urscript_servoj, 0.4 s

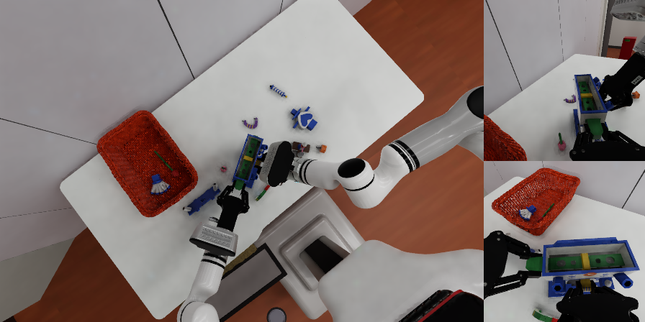R joints 69 94 30 94 42 -58 245, 397 3 114, 43 29 -85, 55 -84 0, 16. L joints -1 -109 -93 -96 -75 64 -118, 381 94 142, 49 -72 -50, -83 -55 -2, 22. Camera 381 80 825, 8 -6 -100, -61 -79 0
servoj([1.1987, 1.6412, 0.5164, 1.6489, 0.7391, -1.0073, 4.2832]) # right
rq_move(190) # right
servoj([-0.0098, -1.9088, -1.6164, -1.6759, -1.3167, 1.1196, -2.0629]) # left
rq_move(166) # left

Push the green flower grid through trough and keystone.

servoj([1.1985, 1.6421, 0.5163, 1.6492, 0.7411, -1.0038, 4.2829]) # right
rq_move(255) # right
servoj([-0.0101, -1.8969, -1.6042, -1.6775, -1.3229, 1.1074, -2.0712]) # left
rq_move(90) # left
